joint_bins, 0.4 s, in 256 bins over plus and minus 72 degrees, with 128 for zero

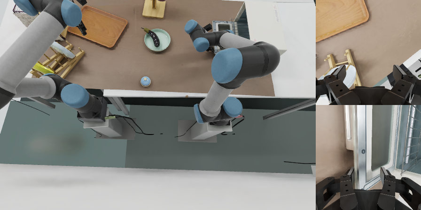R joints -169 -81 120 -116 -139 19, 430 -390 45, -2 -77 -64, -1 -64 77, 46. L joints -205 -116 116 -89 -89 18, 333 417 299, -1 2 -100, -68 -73 -1, 85. Camera -280 4 1004, 29 0 -96, 3 -100 1

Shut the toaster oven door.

126 119 121 142 128 125 91 128 128 128 128 128 128 255
